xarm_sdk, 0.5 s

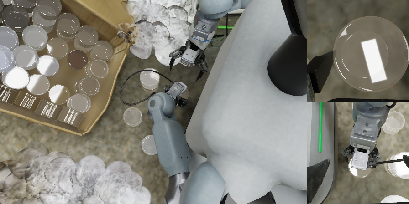R 150 -113 324, 0 50 -86, 100 0 0, 101. L 137 -121 70, -13 -49 -86, -97 26 0, 92. Camera 135 190 1085, 10 -21 -97, -91 -41 0
right.set_servo_cartesian([150.5, -113.2, 324.1, 179.9, -30.2, 89.9])
right.set_gripper_position(849)
left.set_servo_cartesian([137.2, -121.3, 69.5, 179.7, -30.4, -104.8])
left.set_gripper_position(772)

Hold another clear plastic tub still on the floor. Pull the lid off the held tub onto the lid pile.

right.set_servo_cartesian([150.6, -113.0, 324.1, 179.7, -30.2, 90.0])
right.set_gripper_position(850)
left.set_servo_cartesian([141.5, -124.7, 20.0, 179.9, -30.5, -105.0])
left.set_gripper_position(682)
